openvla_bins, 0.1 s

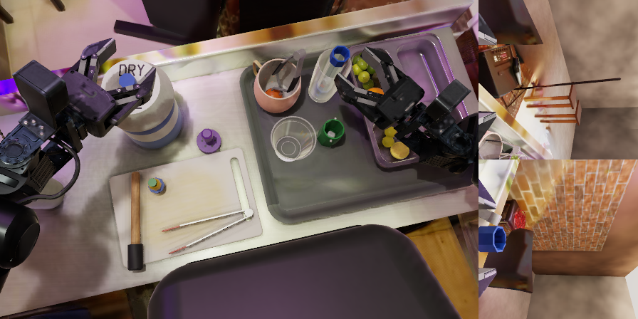R 200 -164 689, -69 -70 16, 72 -68 15, 63. L -161 -148 586, 54 -74 41, 81 58 -3, 69. Camera 821, 0 -22 -98

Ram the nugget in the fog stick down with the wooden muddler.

127 126 129 128 128 128 147 128 128 128 128 128 128 168
